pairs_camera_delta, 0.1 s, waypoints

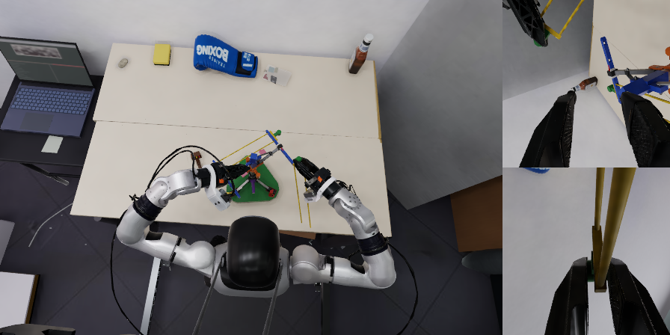R 131 -17 794, -67 -65 36, -73 47 -50, 13. L -23 9 786, 83 -14 54, -49 30 82, 34. Camera 1079, 1 -33 -94

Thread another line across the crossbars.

R: position x=+69 y=-36 z=+56 rotation rx=-7.6 ry=-15.9 rz=+19.9 grip=-13 | L: position x=-7 y=-21 z=+4 rotation rx=-25.1 ry=+3.0 rz=-4.0 grip=+1
